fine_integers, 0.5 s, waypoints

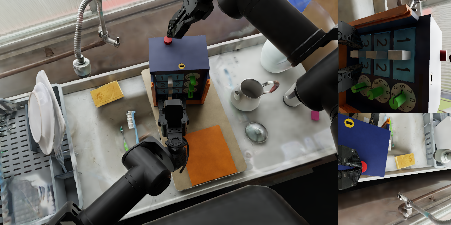R 615 -133 249, 5 50 -86, 100 -9 0, 0. L 484 -96 91, 86 -21 -47, -23 -97 1, 32. Camera 151 12 874, 33 -10 -94, -29 -96 0
61550,-13310,24899,-20230,-18415,-5526,0,48426,-9616,9099,25688,-2903,15393,3187

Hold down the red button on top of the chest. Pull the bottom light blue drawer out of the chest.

61336,-13099,24333,-20216,-18408,-5425,0,49509,-9597,8026,25792,-3074,15437,0
